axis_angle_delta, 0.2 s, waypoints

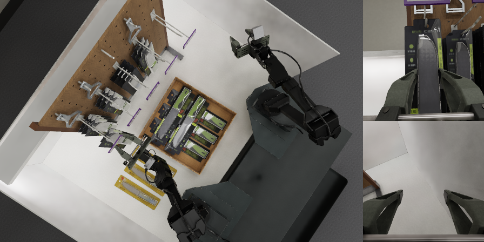R 288 -433 272, 75 -35 -56, -48 -87 -9, 68. L 433 205 369, 90 -2 43, -1 -100 -2, 38. Camera 251 54 1436, 3 -4 -100, -82 -57 0

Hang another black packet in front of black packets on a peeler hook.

right position: 0.0 0.0 0.0; rotation: 0.65 -0.76 -0.07 0.1; gripper: 6.9
left position: 1.8 0.1 -0.2; rotation: -0.22 -0.97 -0.04 1.5; gripper: 0.0
